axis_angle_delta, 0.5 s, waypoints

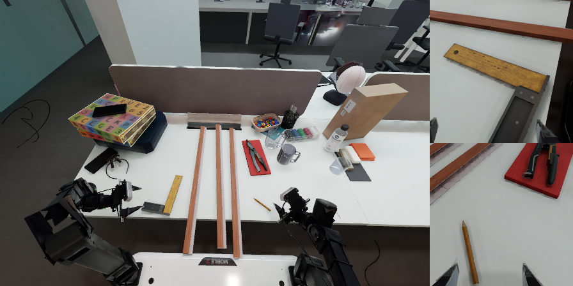R 247 -266 92, 72 42 -55, 53 -84 6, 48. L 246 318 106, 36 -75 -55, -93 -32 -16, 71. Camera -59 14 813, 66 0 -76, 2 -100 2

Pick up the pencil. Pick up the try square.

right position: -0.1 1.9 -2.2; rotation: -0.24 0.55 0.80 15.6; gripper: 3.5
left position: -0.6 0.2 -2.0; rotation: 0.32 0.36 -0.88 22.9; gripper: 6.7
